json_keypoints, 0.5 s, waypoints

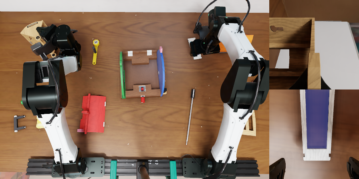R 501 -266 39, 16 3 -99, 17 -99 0, 72. L 538 434 156, 52 86 -1, -1 2 100, 3. Camera 63 34 786, 32 0 -95, 1 -100 0
{"right": {"points": [482.5, -269.4, 157.1, 493.3, -220.4, 38.8, 509.0, -311.1, 38.5]}, "left": {"points": [476.4, 331.3, 157.9, 538.2, 434.3, 167.9, 538.4, 433.8, 144.4]}}

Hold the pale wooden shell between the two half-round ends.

{"right": {"points": [482.6, -269.5, 157.1, 493.3, -220.2, 38.9, 509.0, -311.3, 38.4]}, "left": {"points": [473.2, 329.4, 146.3, 534.7, 433.3, 169.2, 533.5, 432.2, 116.1]}}
